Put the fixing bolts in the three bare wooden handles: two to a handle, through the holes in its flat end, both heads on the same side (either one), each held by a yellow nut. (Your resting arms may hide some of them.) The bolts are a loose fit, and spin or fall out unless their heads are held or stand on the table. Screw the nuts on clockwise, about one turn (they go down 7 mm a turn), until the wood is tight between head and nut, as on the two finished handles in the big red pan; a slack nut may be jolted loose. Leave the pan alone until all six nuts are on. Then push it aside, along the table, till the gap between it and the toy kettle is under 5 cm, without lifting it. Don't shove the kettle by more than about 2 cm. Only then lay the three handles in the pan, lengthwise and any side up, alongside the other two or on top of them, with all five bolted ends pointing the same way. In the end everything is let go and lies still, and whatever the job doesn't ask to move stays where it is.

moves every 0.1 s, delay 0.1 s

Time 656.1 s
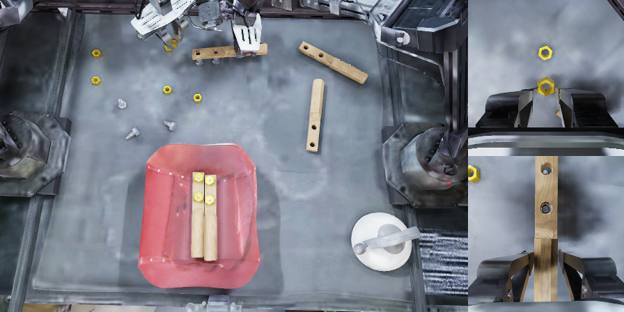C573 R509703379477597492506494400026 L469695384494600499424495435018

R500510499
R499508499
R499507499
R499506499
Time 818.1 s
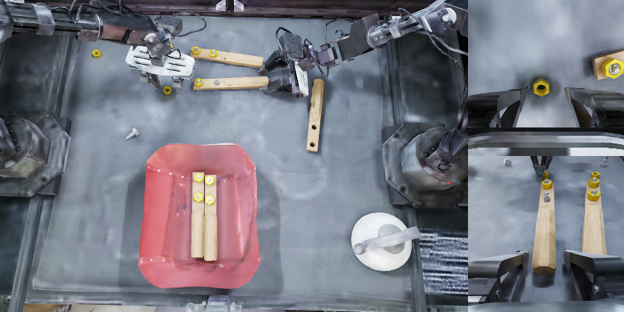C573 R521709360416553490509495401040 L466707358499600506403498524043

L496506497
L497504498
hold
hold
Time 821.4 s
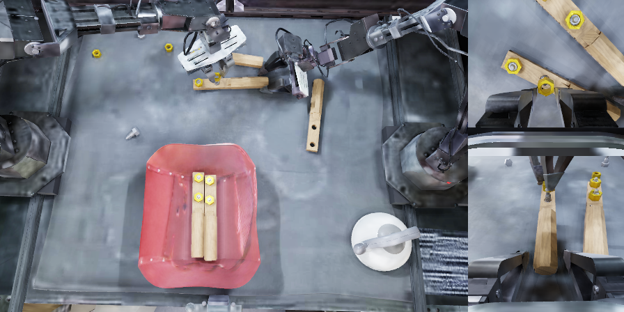C573 R521709360416553490509495401040 L496699362496600501414497449018

L501498498
L501498498
L501497498
L501498498
L501498498
L501498499
L501498500
hold
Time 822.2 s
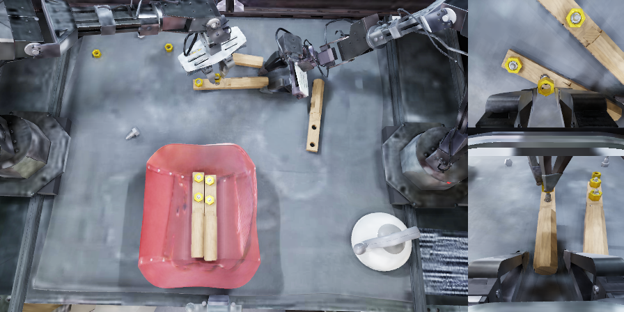C573 R521709360416553490509495401040 L496699361496600501414497449018

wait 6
L501498500
L500501500500501500490
L499505499499500501490
L499507499499493502490
L499509500499485502490
L499510500499469502490
L500510500499456502490
L500510501499450502490
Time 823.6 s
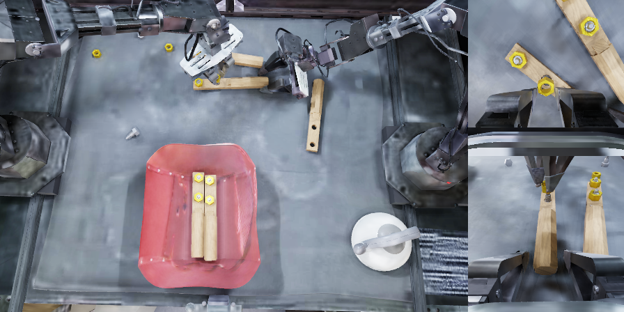C573 R521709360416553490509495401040 L495700361495600499431496428018

L500510500499449502490
L499510500500448502490
L499511500500448502490
L498511499499457502490
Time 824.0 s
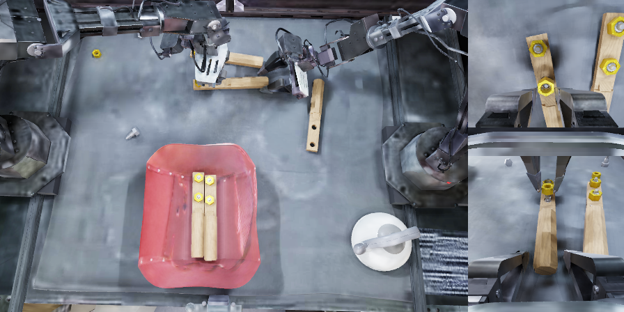C573 R521709360416553490509495401040 L493700361496600495492495400018

L497512499499465503490
L498510499499480502490
L499509498499493502490
L498509498
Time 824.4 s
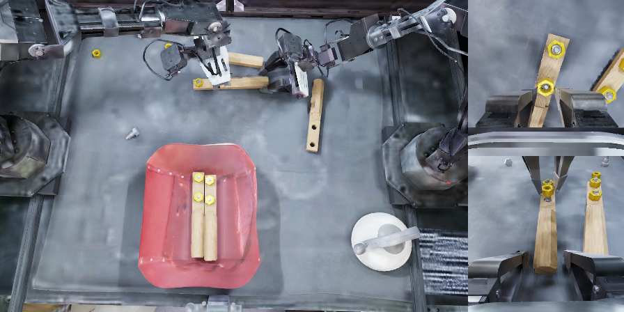C573 R521709360416553490509495401040 L493701360498600494529495405018

L498509498
L498509498
L498509498
L499509498
L499505499
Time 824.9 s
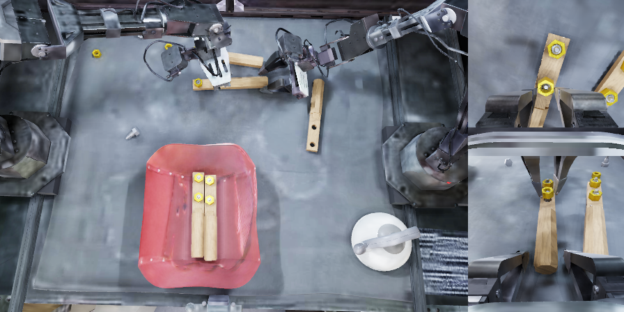C573 R521709360416553490509495401040 L493702360497600494530495405018

L500503499
L500502499
L499503499
L499503499
L499503499
L499503499
L499503499
L499502499
L499503499
L499503499
L499503499499510500490
L499503498499521500490
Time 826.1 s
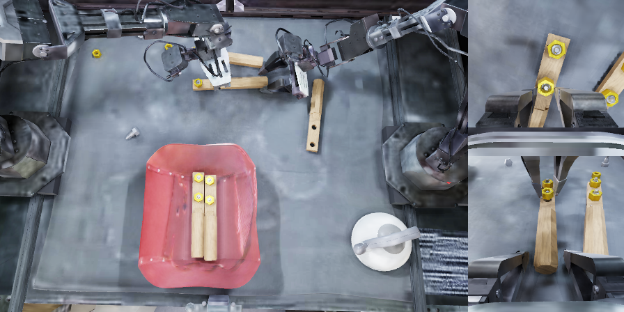C573 R521709360416553490509495401040 L493702360496600494528495404018

L498505498500538501490
L497506498500551501490
L496507498500558501490
L496507498500559501490
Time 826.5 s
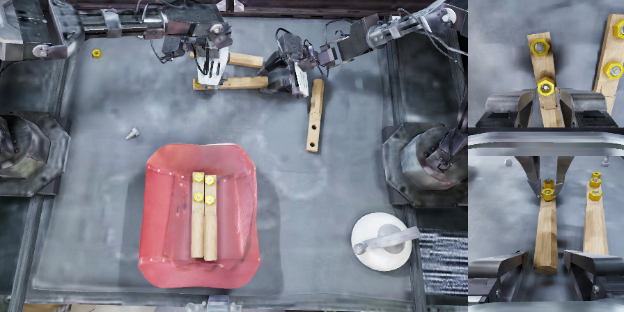C573 R521709360416553490509495401040 L494703361494600496478495403018

L494507497500559502490
L493507497500559502490
L493507498500559502490
L493508498500559502490
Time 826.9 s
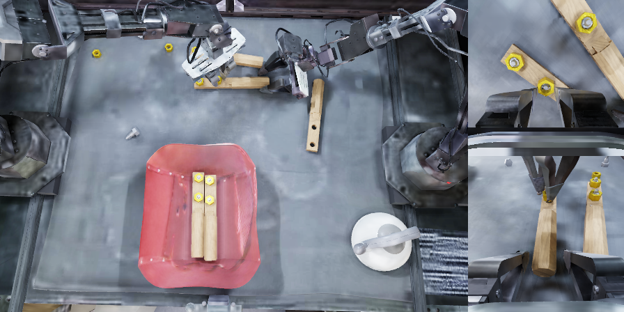C573 R521709360416553490509495401040 L496703361495600502417497445018

L493508499501559501490
L493509499501559501490
L494508499500560502490
L494509499500560502490
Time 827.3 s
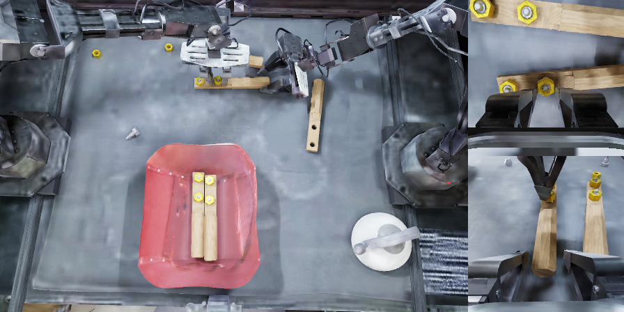C573 R521709360416553490509495401040 L497703360499600507402497518018

L494509500500559502490
L495509500500559501490
L495509500500559501490
L495509500500559501490
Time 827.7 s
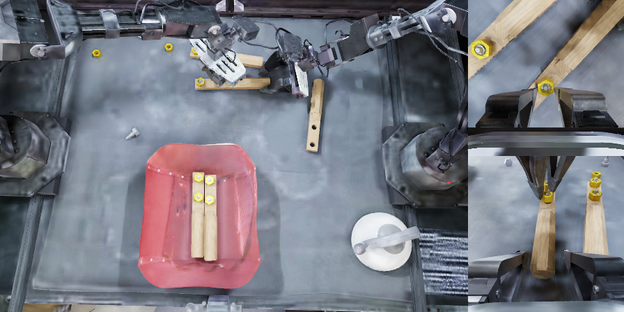C573 R521709360416553490509495401040 L498703358505600508451496587018

L496509500500558501490
L496510500499558502490
L496509500499558502490
L496509498499558502490
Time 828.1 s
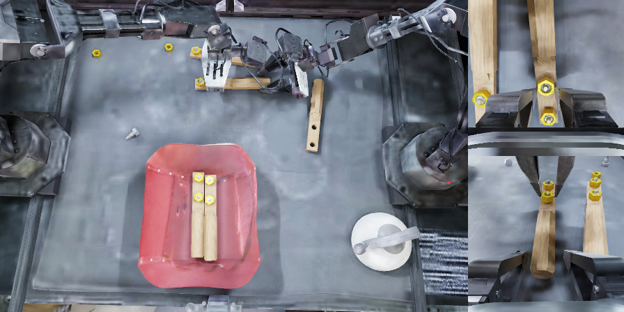C573 R521709360416553490509495401040 L497703357509599505515494599018

L497509498499558502490
L496509498499558502490
L496509497498558502490
L497509497498559502490
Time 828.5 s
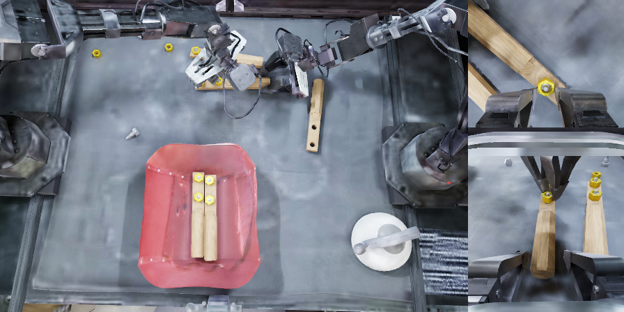C573 R521709360416553490509495401040 L495703357510599500579492561018

L496509497499559502490
L495509497499558503490
L494509497499558503490
L495509497499559503490
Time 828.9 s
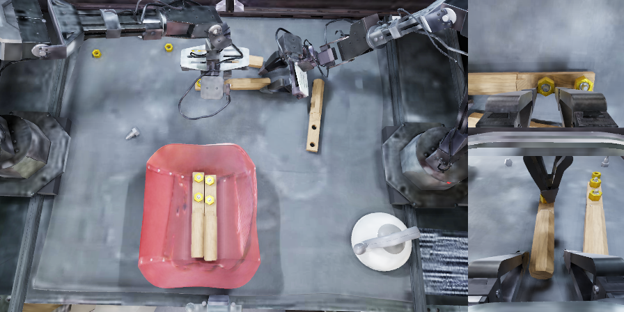C573 R521709360416553490509495401040 L494704358508600494599492489018

L495509498500559503490
L494509499500559503490
L494509500500547503490
L493510500500535503490
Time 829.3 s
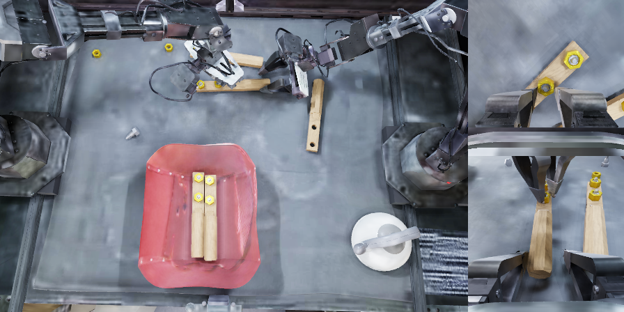C573 R521709360416553490509495401040 L494704358502600492565493425018

L492510501499519503490
L493509501499508503490
L493509501499502503490
L493509501499501503490
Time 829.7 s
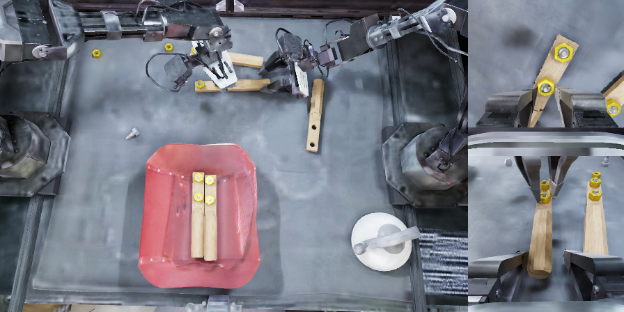C573 R521709360416553490509495401040 L494704359500600493546494411018

L492509501499501503490
L492509501499500503490
L492509501499500503490
L492509501499500503490
L492509501499500503490
L492509501499500503490
L493508501
L493508501
L493508501
L494506501
L494503501499498503490
L496499501499498503490
L497497501500497502490
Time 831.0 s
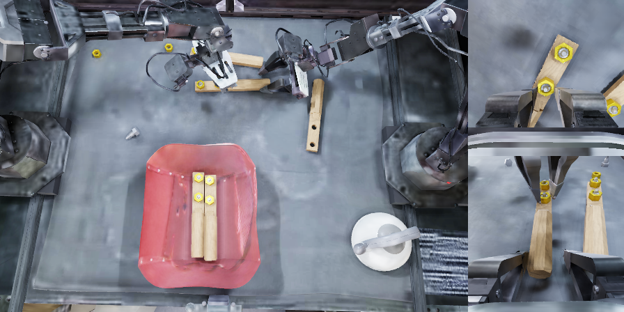C573 R521709360416553490509495401040 L494704359499600492546494412018

L498497501
L499497502
L499498502500500501515
L500497502500500500515
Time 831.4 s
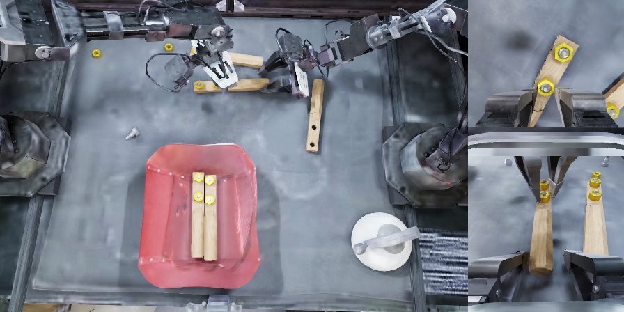C573 R521709360416553490509495401040 L493704359498600492548494413019

L499498502500500500512
L501495503
L501495503
L501495503
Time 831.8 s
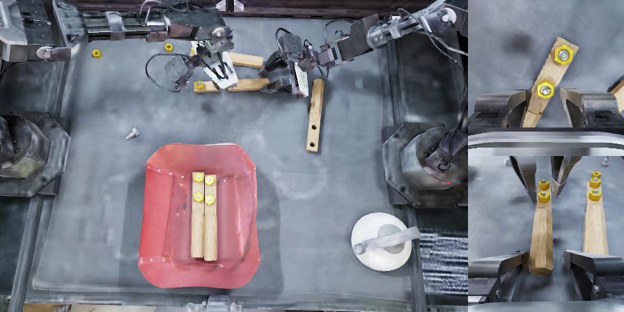C573 R521709360416553490509495401040 L493704358497600492548494413031

L501496502
L501496503
L500497502
L500496502501490499500
L500497502501479499500
L501497500500462499500
L499498500500449500500
L499498499500443500500
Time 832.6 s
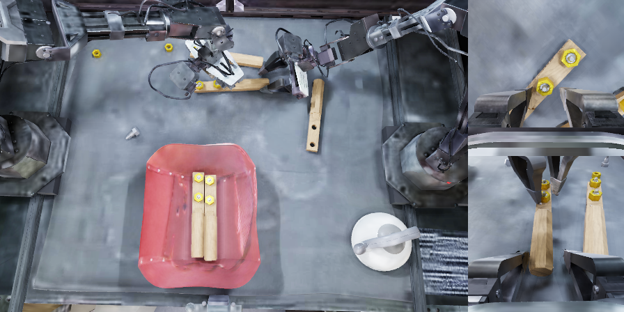C573 R521709360416553490509495401040 L493704358499600492575495434031

L500497499500442499500
L501497499500442499500
L501498499500442499500
L501498499500442499500
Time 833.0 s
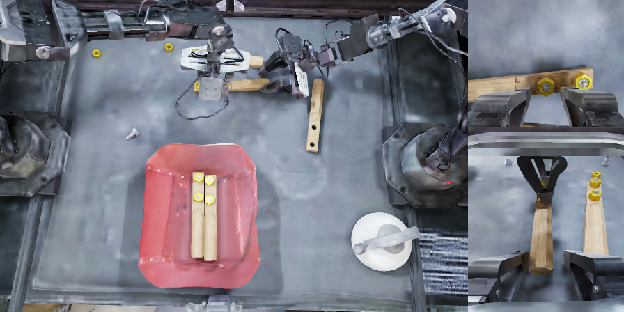C573 R521709360416553490509495401040 L493704356505600494599496512031

L502497499500442499500
L502497499500442498500
L502498500500442498500
L502498500500441498500
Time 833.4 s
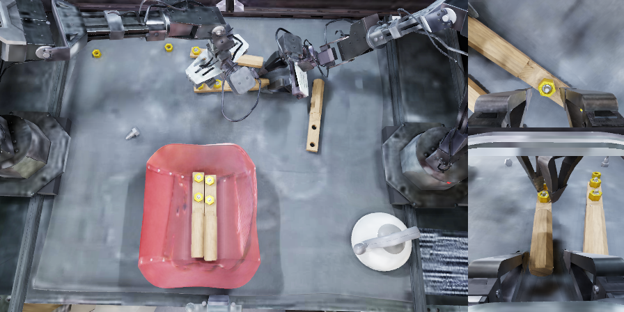C573 R521709360416553490509495401040 L495704355507600499571496570031

L501497501500441499500
L500498500500441499500
L501498501501442499500
L502498501501442499500
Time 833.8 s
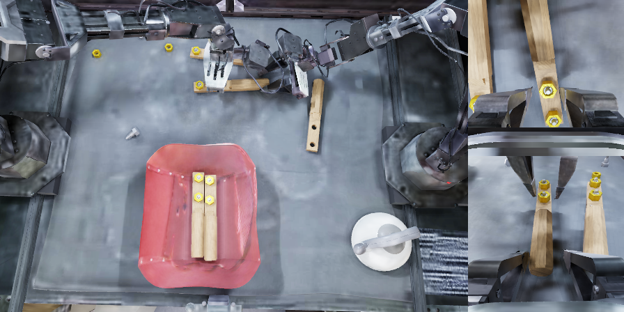C573 R521709360416553490509495401040 L497703356506600504502496600031

L501498500501442499500
L501499500501442499500
L501499500500442499500
L500498500500442499500
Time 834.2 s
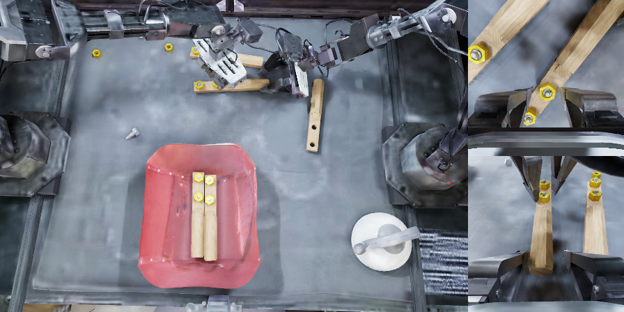C573 R521709360416553490509495401040 L498703358501600507432496574031

L500499501501443500500
L499499501501454500500
L498499501501465500500
L499499500500481500500
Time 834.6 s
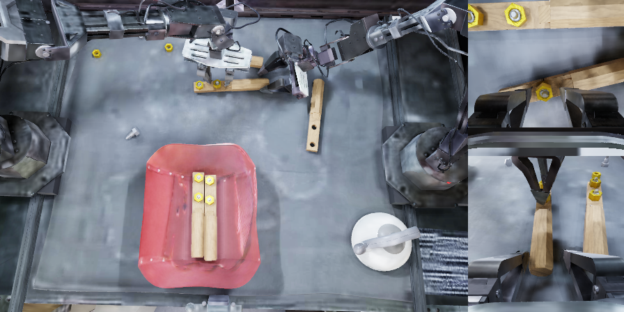C573 R521709360416553490509495401040 L498703360496600506401495516031

L499499500500493500500
L498499500
hold
hold
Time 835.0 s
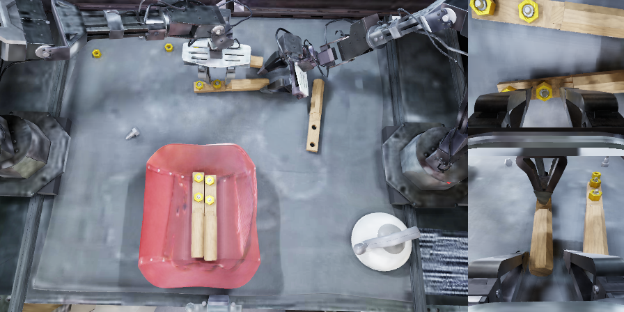C573 R521709360416553490509495401040 L497703360495600506400495506031

hold
hold
hold
hold
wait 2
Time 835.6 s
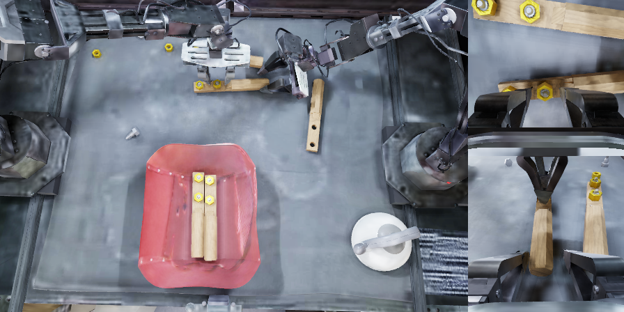C573 R521709360416553490509495401040 L497703360496600506400495505031

hold
L499500498
L499500495500498500500
L500500496
L501500496
L501500496500501500469
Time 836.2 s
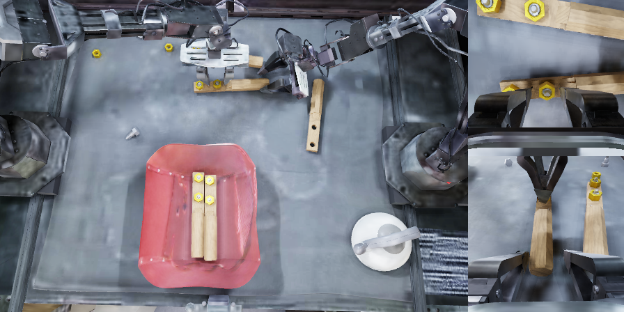C573 R521709360416553490509495401040 L496703360495600505400495503031

L501500496500501500469
L501500497501502500482
L502501497500501500483
L501500497500501500483
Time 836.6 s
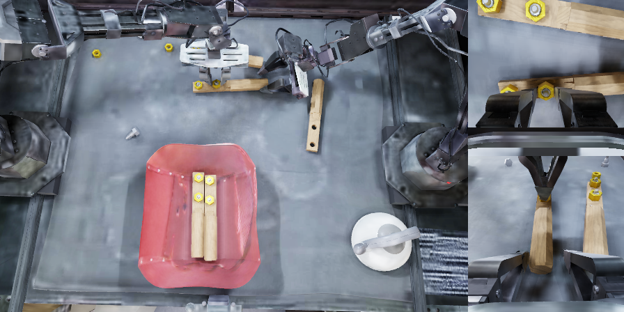C573 R521709360416553490509495401040 L496703360495600506400495503018

L501500498500501500483
L501500498
L501500498
L501500498
L501500498
L501501498500510500490
L501502499500519500490
L500504500500535500490
L499506500500547500490
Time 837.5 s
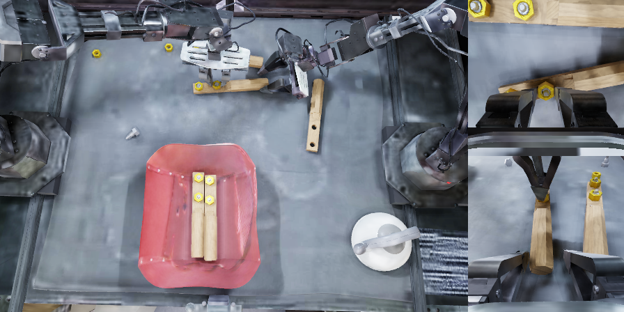C573 R521709360416553490509495401040 L497703359497600507402495521018

L498507500500554500490
L498508500500555500490
L497509500500554501490
L497509500500554501490
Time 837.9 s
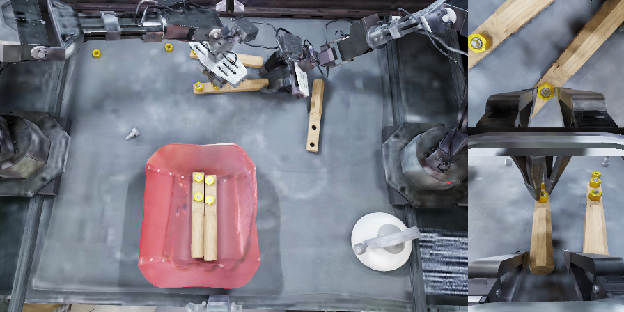C573 R521709360416553490509495401040 L498703357503600508438496578018

L497510501499555501490
L497509501499555501490
L496510501499554502490
L496510501499554502490
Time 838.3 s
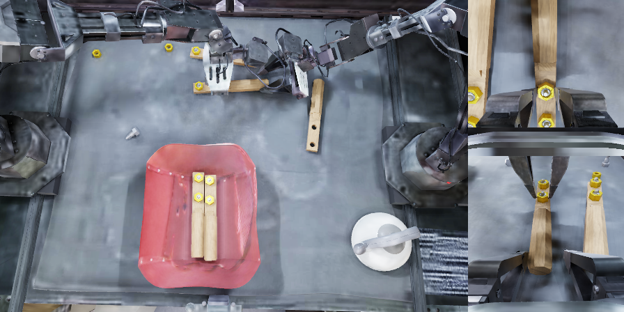C573 R521709360416553490509495401040 L497703355509599505505494600018

L495510500499555502490
R502500501 L496510500499555502490
R501499503 L496510499499544502490
R502500502 L496509497498533502490
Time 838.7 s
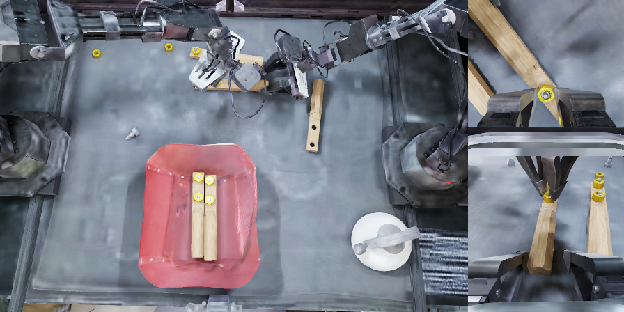C573 R521709359416553489510495401040 L496704355511599501567492574017

R501499503 L496509496498518502490
R502500503 L497509496498507502490
R501499503 L497509496498502502490
R502500503 L496509496498501502490
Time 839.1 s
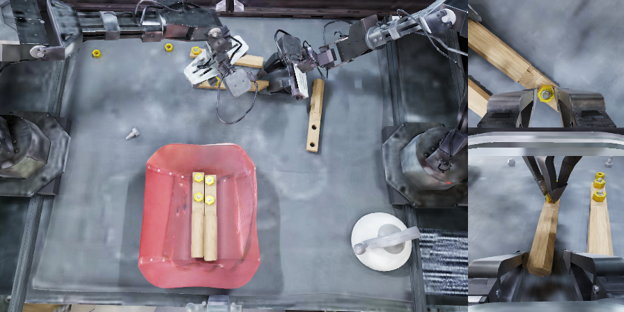C573 R521709359416553489510495401040 L495704355510599499581492558017

R502500503 L497509496498501502490
R502500503 L496509496498501502490
R501500502 L497509496498501502490
R501499502 L497509496
R501500502 L497508496
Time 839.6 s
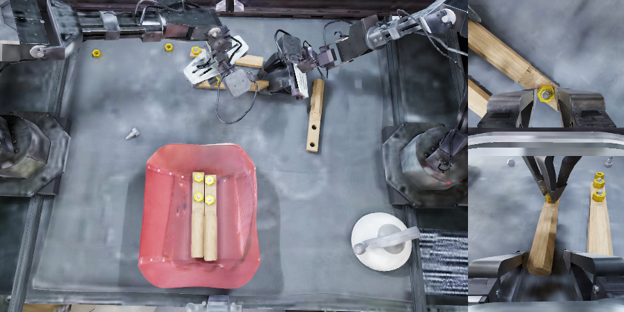C573 R521709359416553489510495401040 L495704355510599499582492557017

R501500502 L497508497
L497509496
L497508496
L497508496
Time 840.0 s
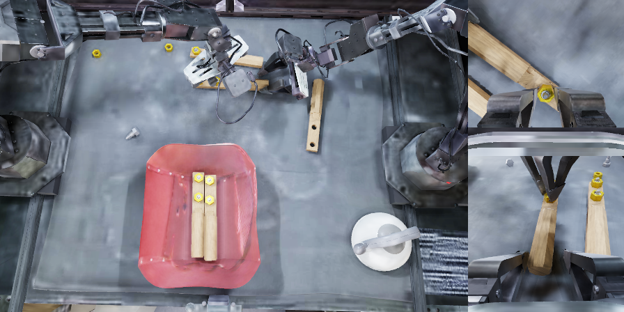C573 R521709359416553489509495401040 L495704356511599499582492557017

L497508496
L497508496
L497508496
R500500500500499500507 L498506497498499502490
R500500500500499500507 L498503498498498502490
R505494499 L499501499498497502490
R510489497 L500500500499497502490
